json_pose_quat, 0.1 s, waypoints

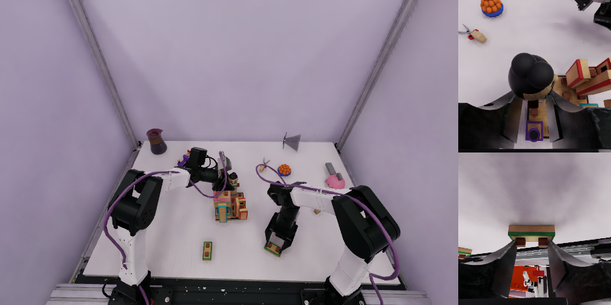R 172 -143 27, -24 14 -96, -51 -86 0, 44. L 396 15 100, 7 -94 -32, -100 -7 -1, 31. Camera -126 16 825, 70 2 -71, 2 -100 -1
{"right": {"position": [0.172, -0.143, 0.027], "rotation": [0.035, -0.956, 0.259, 0.134], "gripper": 0.044}, "left": {"position": [0.396, 0.015, 0.100], "rotation": [0.395, 0.593, -0.556, 0.427], "gripper": 0.031}}

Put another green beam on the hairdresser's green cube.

{"right": {"position": [0.176, -0.145, 0.055], "rotation": [0.068, -0.965, 0.218, 0.130], "gripper": 0.000}, "left": {"position": [0.396, 0.016, 0.101], "rotation": [0.395, 0.594, -0.559, 0.423], "gripper": 0.000}}
